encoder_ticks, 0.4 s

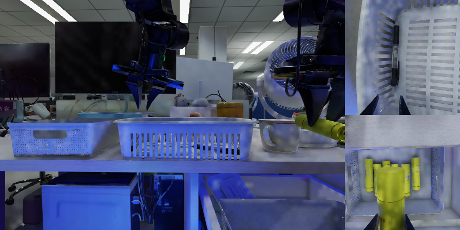R joints 14 76 54 -49 5 18, 278 -244 88, 30 -2 -95, -6 -100 0, 23. L joints -36 135 133 -74 -27 -28, 452 66 117, 41 23 -88, -3 -96 -27, 19. Camera -31 -9 103, 100 1 -2, 1 -100 0
2204,2915,2665,1490,2101,2252,23,1638,3581,3560,1212,1742,1731,19

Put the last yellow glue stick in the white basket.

2192,2958,2490,1709,2093,2221,0,1639,3583,3560,1207,1736,1731,20
